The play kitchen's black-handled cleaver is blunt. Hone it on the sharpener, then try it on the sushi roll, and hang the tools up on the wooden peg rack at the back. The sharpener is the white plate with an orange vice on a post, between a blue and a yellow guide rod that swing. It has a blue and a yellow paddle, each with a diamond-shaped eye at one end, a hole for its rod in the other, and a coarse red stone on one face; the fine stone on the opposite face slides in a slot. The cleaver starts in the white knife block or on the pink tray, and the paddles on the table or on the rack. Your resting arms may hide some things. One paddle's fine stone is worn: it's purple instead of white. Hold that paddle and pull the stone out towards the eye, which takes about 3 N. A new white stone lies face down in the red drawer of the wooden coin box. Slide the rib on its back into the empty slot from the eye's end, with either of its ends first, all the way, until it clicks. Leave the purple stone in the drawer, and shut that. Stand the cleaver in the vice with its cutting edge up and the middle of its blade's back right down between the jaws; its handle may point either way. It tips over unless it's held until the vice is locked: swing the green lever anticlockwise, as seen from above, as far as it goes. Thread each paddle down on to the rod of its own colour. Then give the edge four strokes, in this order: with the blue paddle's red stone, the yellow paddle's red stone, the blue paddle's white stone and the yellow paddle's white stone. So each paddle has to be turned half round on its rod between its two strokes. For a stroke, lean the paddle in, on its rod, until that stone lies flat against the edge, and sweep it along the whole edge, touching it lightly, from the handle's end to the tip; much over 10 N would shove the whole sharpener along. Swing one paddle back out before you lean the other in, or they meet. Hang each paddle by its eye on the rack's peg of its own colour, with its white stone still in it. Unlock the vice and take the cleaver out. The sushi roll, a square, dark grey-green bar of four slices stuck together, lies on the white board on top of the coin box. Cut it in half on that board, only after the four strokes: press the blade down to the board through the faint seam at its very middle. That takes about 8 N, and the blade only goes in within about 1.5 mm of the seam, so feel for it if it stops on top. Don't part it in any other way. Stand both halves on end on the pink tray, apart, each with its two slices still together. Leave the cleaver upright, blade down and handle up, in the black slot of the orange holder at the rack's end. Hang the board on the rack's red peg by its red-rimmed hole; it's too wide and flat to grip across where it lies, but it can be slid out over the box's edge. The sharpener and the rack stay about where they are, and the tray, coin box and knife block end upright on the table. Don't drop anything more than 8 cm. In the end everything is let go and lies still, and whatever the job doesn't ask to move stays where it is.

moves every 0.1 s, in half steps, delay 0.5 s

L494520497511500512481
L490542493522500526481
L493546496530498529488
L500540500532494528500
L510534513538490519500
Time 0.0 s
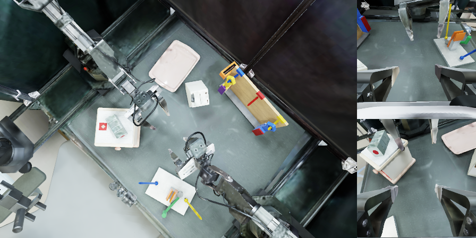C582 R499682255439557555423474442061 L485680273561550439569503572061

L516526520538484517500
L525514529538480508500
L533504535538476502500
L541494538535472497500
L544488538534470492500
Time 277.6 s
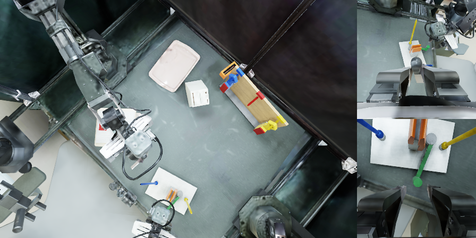C582 R485702185519595523408509537033 L474650242536570439568525569012

L501488535518498452490
L494490531518502452490
L482500525518510455490
L474508519520514457490
L466518516521518458490
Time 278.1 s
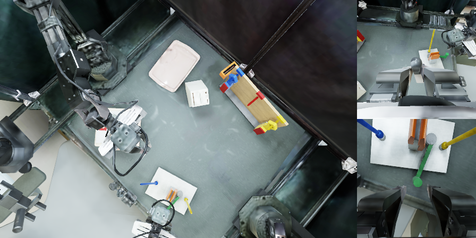C582 R485702185519595523408509537033 L477645250563562453561498579012

L460526516524522461490
L454534513525526462490
L454542513526526464490
L452546513528524465490
L452548513528524465490
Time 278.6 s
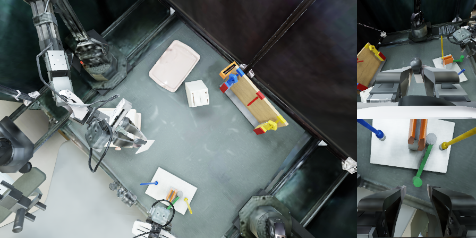C582 R485702185519595523408509537033 L472643254577543453561470573012

L450548511529522467490
L452548513529520467490
L453544514531514463490
L453544514534510460490
L457542516535502461490
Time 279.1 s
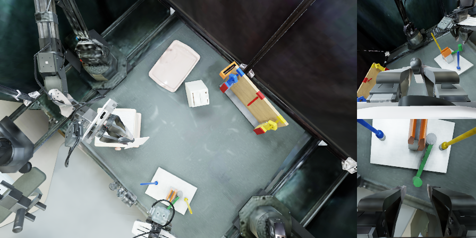C582 R485702185519595523408509537033 L462649255577532445563445555012

L461538517538496461490
L467530520536488463490
L468528525536484463490
L467518529533480463490
L464510529531480463490
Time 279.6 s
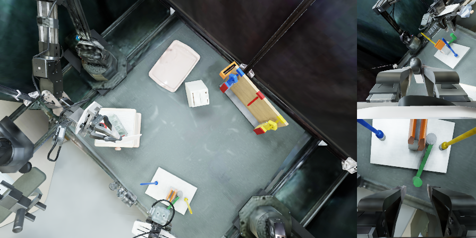C582 R485702185519595523408509537033 L451657257577524441552422535012

L464510529528482465490
L468512527523484469490
L473512523518486475490
L485516517512492483490
L494520511507494490490
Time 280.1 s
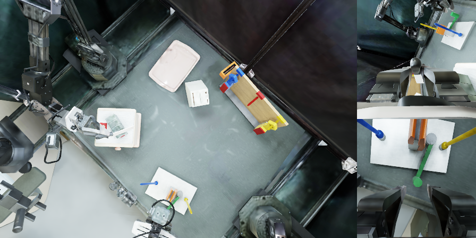C582 R485702185519595523408509537033 L442662261586516452527405517012

L503522509504496493490
L503520509503496494490
L501518507503498494490
L503520509503498494490
L503518509503498494490
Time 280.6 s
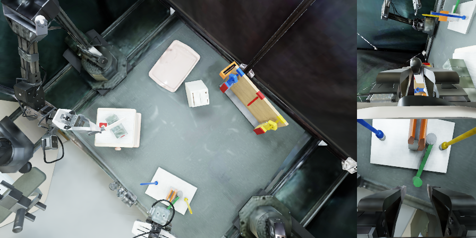C582 R485702185519595523408509537033 L436665265592507462510401505012

L505512509503498494490
L505508509
L507504510
L507504510
L507504510
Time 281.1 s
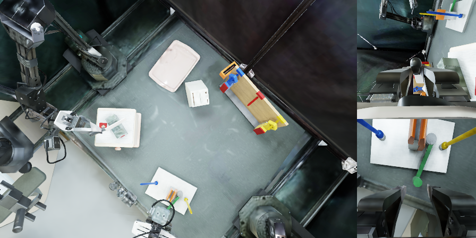C582 R485702185519595523408509537033 L435668264593507463509401504012

L507504510
L505504509
L504502504
hold
hold
hold
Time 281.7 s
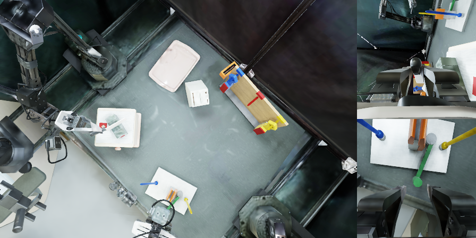C582 R485702185519595523408509537033 L436670265593506463508400504012

hold
L499500501497498494490
L497502503493496490490
L497502503495496491490
hold
L496498498
hold
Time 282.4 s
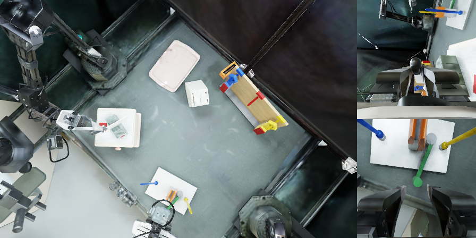C582 R485702185519595523408509537033 L436670266593505463507400504012

L496500498
hold
hold
hold
hold
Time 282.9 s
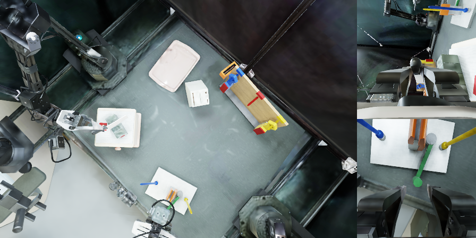C582 R485702185519595523408509537033 L436670266594500466502400506012

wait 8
L499498499
hold
hold
hold
hold
hold
L500504500
L500508500
L503512500
L503514500
L501514501
L501516501
L503516503
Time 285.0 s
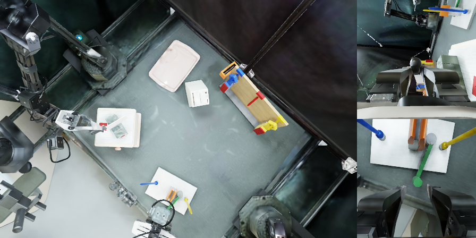C582 R485702185519595523408509537033 L435670266594500465502400507012

L503516503
L503522503
L503526503
L504526502
L500500500500500500490
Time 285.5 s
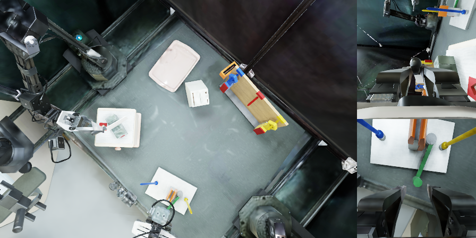C582 R485702185519595523408509537033 L435672266594499465502400507012

hold
hold
hold
L503500503
L503496506503500503490
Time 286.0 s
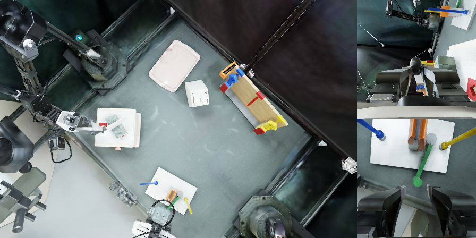C582 R485702185519595523408509537033 L435672265594497465500400508012

L501492507
L504490510501500504490
L503492509
L503496506
L503498506
L504498504
L504498504
L504498504
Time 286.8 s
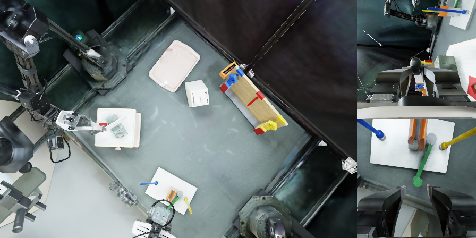C582 R485702185519595523408509537033 L435671266594500465503400507012

L504498504
hold
hold
hold
hold
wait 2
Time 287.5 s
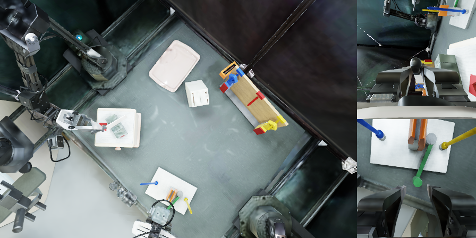C582 R485702185519595523408509537033 L435671267594500465503400507012

L501498499500500497490
L503500497
hold
hold
hold
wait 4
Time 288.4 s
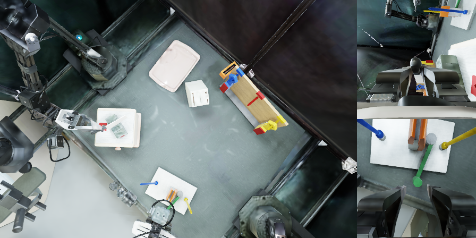C582 R485702185519595523408509537033 L435671266593499464502400507012

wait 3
L500504500
L500506500
L500510500
L499510501
L499510501
L499512501
L499512501
L499512501
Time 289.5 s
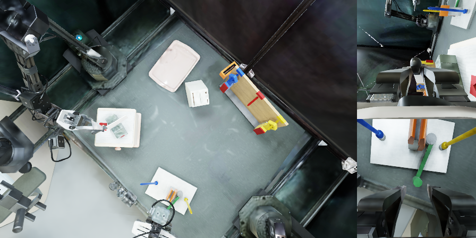C582 R485702185519595523408509537033 L435671266594499465501400507012

L499516501
L501518501
L499512501
L499514501
L499518501
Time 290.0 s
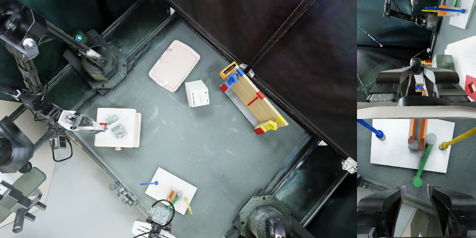C582 R485702185519595523408509537033 L435674266594499465501400507012

L499522501
L500524503
L500518503
L500514503
L500514503
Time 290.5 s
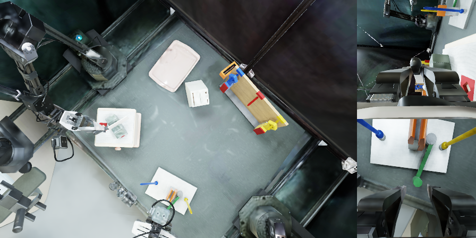C582 R485702185519595523408509537034 L435675266593497465500400507012

L500512503
L499510501
L500510503
L499510501
L500510503
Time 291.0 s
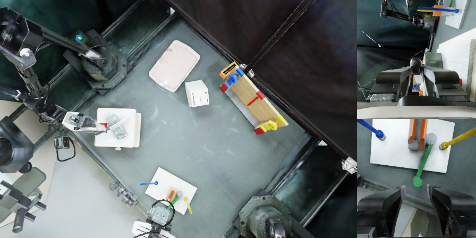C582 R485702185519595523408509537034 L435679266593499464501400507012

L500510503
L500514503
L500516503
L500518503
L500518506
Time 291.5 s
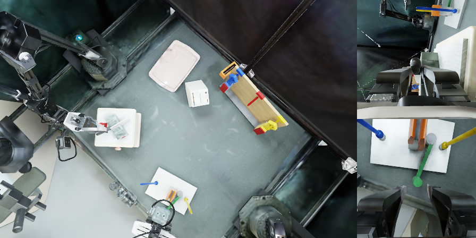C582 R485702185519595523408509537034 L435681266593498464501400507012

L500516506500498506490
L500516506501498504490
L500516506503498506490
L500516506503498506490
L500514506503498506490
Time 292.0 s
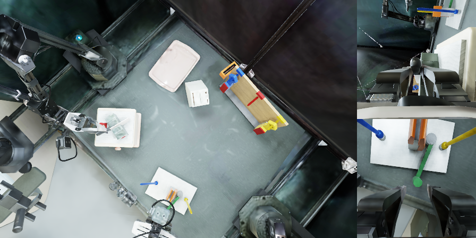C582 R485702185519595523408509537034 L435681266593496464499400508011

L500516506503498506490
L500516506503498506490
L501516504503498506490
L501488504503498506490
L501460504503498506490
L500436506
L500422503
L499410499
L495398491
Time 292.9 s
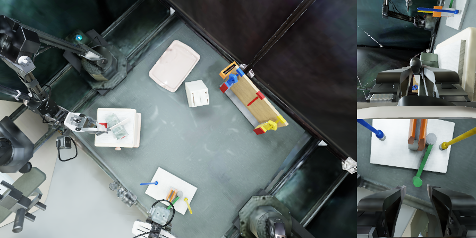C582 R485702185519595523408509537034 L435682266593496464499400508011

L493380487494502503490
L495366486493502504490
L512368466483504511490
L530376447475506518490
L544408436473508518490
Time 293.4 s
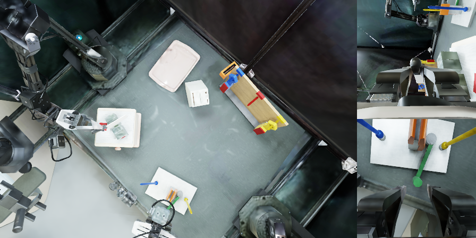C582 R485702185519595523408509537034 L436668266594498465500400504011

L547432433471510516490
L546446435473510515490
L531458451478508512490
L532460453477508511490
L540462446474510511490
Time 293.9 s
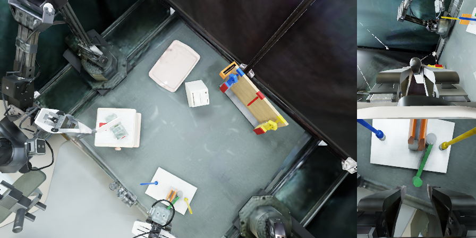C582 R485702185519595523408509537034 L438644260593501462506401511011

L551460438471510513490
L539468452479508509490
L539470452480510508490
L544468447479510509490
L558466442477510511490
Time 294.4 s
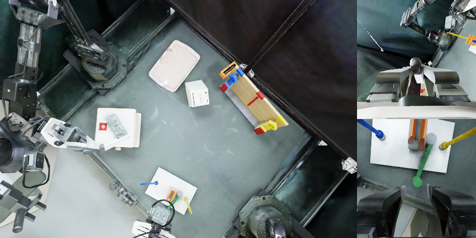C582 R485702185519595523408509537034 L448635247590503456517405527011

L545470457480508508490
L545468460481510507490
L551462457479510507490
L565458455476510509490
L550464469481508507490
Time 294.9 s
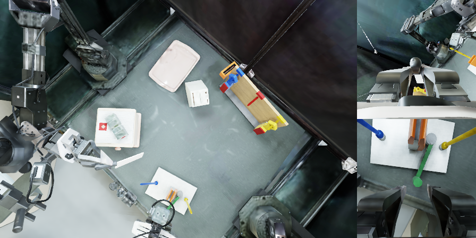C582 R485702185519595523408509537034 L458632238587504451525411537011

L553464472483510505490
L557460470481510507490
L570456469480510508490
L553462477484508504490
L556462483484508504490
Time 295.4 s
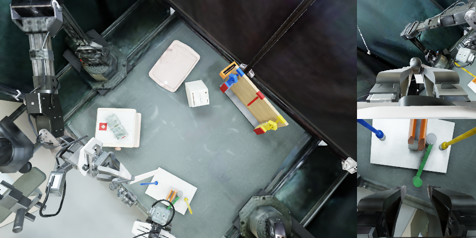C582 R485702185519595523408509537034 L470628230584503446533418547011

L560460485483510505490
L577454488481510507490
L558460492487508504490
L558460497487508504490
L559460499486510505490
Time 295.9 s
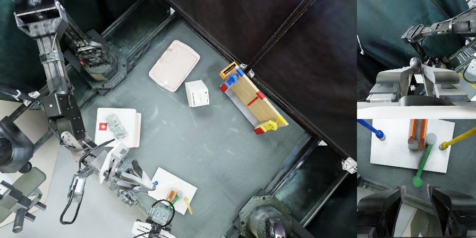C582 R485702185519595523408509537034 L483624225581502441540425552011

L574458502486510505490
L559460507489506503490
L556464513490508504490
L558464514490510507490
L572462520490510507490
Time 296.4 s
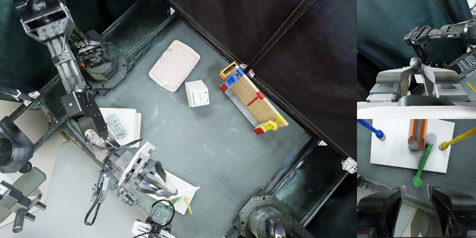C582 R485702185519595523408509537034 L496621223577501436547431555011

L557464520490506504490
L553466524491506505490
L553466527493506507490
L563466534493508507490
L549466531491504505490
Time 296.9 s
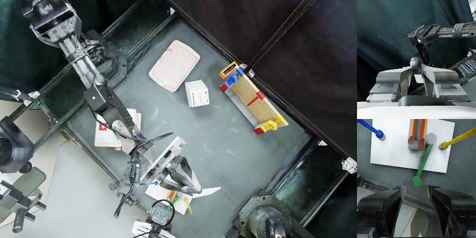C582 R485702185519595523408509537034 L511618226573503432554436555011

L546468537496504507490
L544470538497506508490
L554472548501506507490
L546472545
L541474546500502503490
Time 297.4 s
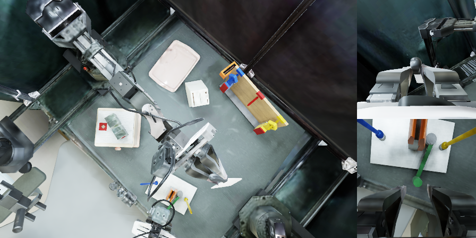C582 R485702185519595523408509537034 L525617233570505429560442555011

L537476548498504507490
L542478556498504510490
L536472549497500506490
L531476550497500506490
L528476553498502507490
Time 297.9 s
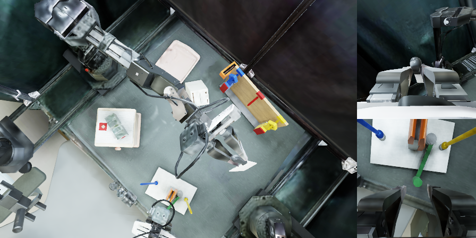C582 R485702185519595523408509537034 L536617242569511428565447554011

L534478565498502510490
L527476554497500506490
L523478556500500506490
L518480557500500508490
L522482567498500510490
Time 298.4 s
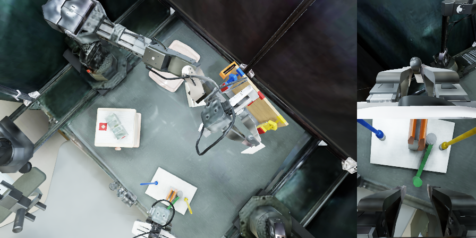C582 R485702185519595523408509537034 L545619254566520427571453552011

L520478556497498506490
L514478556498498507490
L511482558500500508490
L512482568501500510490
L511480558500498506490
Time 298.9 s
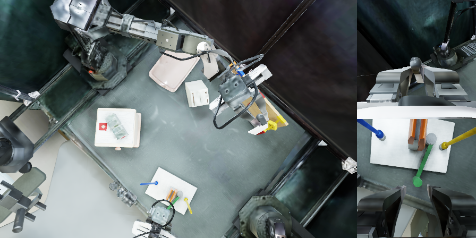C582 R485702185519595523408509537034 L551621267565527429575458552011

L507478557500496506490
L503482558500498508490
L504486568500498511490
L506482558500496506490
L501484557500496506490
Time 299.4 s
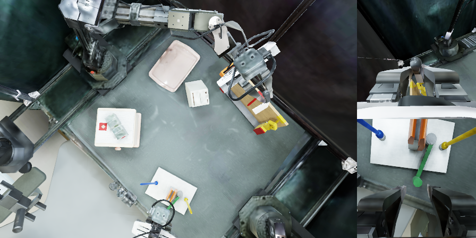C582 R485702185519595523408509537034 L556624282563536431577465553011

L497488558498496507490
L497494566500496511490
L500486558500496506490
L497490555500496506490
L493496556498496507490
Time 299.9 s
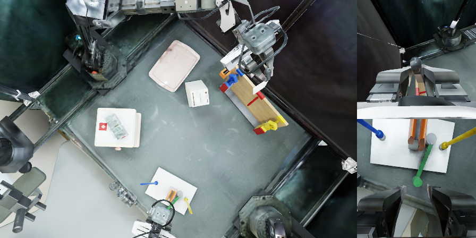C582 R485702185519595523408509537034 L559627296562544435578473556011

L491500566498496510490
L494494552500496506490
L493500548500496506490
L492508546498496507490
L489520552498496510490
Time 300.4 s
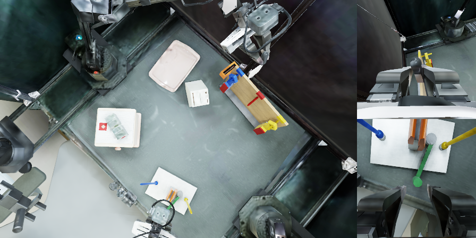C582 R485702185519595523408509537034 L558631310559552439578480559011

L490514542497498506490
L491528525497500503490
L493544510497502500490
L493556507496500498490
L496530504
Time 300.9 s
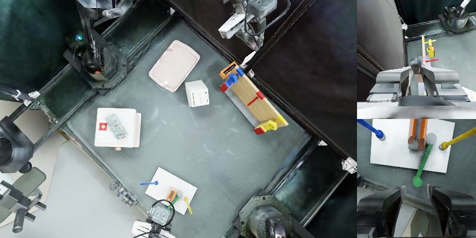C582 R485702185519595523408509537034 L557637323557559442577487563011

L493526501
L493524496499500493490
L493522493499500493490
L493510493499500493490
L495500491497502491490
